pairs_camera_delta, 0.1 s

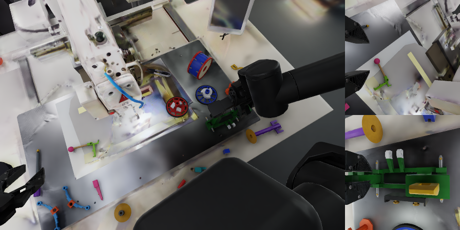R 270 -19 775, 23 30 93, -40 -84 37, 16. L -410 164 552, 0 -35 94, 98 19 7, 50. Camera 757, 0 -39 -92

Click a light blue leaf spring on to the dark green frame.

R: position x=+0 y=+0 z=+0 grip=-16 | L: position x=+12 y=+57 z=+20 rotation rx=-15.7 ry=+0.5 rz=+9.0 grip=-1
